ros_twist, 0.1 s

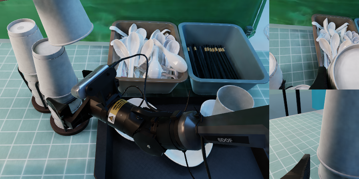R 348 173 158, 56 82 -11, 82 -57 -2, 99. L 384 175 368, 76 -26 -59, -13 -96 25, 67. Camera 13 39 526, 67 -1 -74, 0 -100 2

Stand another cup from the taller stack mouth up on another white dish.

right_twist: {linear: {x: -0.083, y: -0.206, z: 0.112}, angular: {x: 0.26, y: 0.48, z: -0.24}}
right_gripper: {position: 0.100}
left_twist: {linear: {x: 0.007, y: -0.095, z: -0.027}, angular: {x: -0.68, y: 0.41, z: 0.34}}
left_gripper: {position: 0.064}
